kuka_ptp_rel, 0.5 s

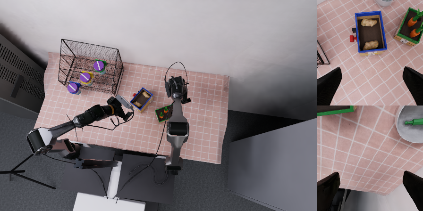R joints 5 114 -91 -20 66 -98, 426 -318 127, 15 -34 -93, 93 38 1, 99. L joints -49 86 -64 5 39 -17, 267 17 192, 41 -32 -85, -59 -81 2, 99. Camera -6 -209 1212, 29 4 -96, 14 -99 1

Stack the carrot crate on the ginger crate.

R: PTP_REL {A1 -1.41, A2 0.01, A3 0.23, A4 -0.42, A5 -0.05, A6 0.19}
R: GRIP(99.4)
L: PTP_REL {A1 -4.28, A2 8.52, A3 -5.14, A4 -0.94, A5 -3.88, A6 1.93}
L: GRIP(99.8)
